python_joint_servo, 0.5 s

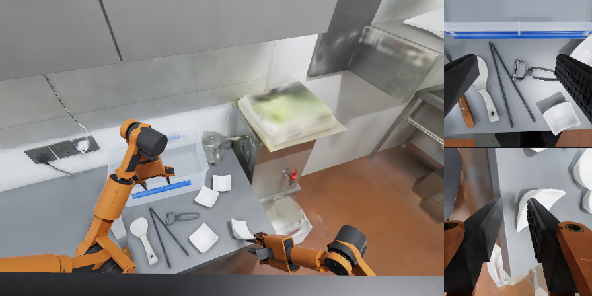R joints 108 -69 -127 -114 32 78 -62, 307 -97 98, 39 44 -81, 84 19 50, 24. L joints -111 -105 123 -106 11 125 -46, 483 239 196, 18 6 -98, 30 -95 -1, 73. Torso joints 36. Base. Camera 53 -3 846, 69 1 -73, 1 -100 0
right.servo_j([1.881, -1.202, -2.210, -1.985, 0.552, 1.353, -1.090])
right.gripper.move(0.024)
left.servo_j([-1.944, -1.831, 2.139, -1.845, 0.196, 2.177, -0.798])
left.gripper.move(0.073)
torso.move(0.036)
base.move(0.000, 0.000, 0.000)

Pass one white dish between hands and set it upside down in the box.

right.servo_j([1.868, -1.092, -2.079, -1.663, 1.090, 1.120, -1.272])
right.gripper.move(0.026)
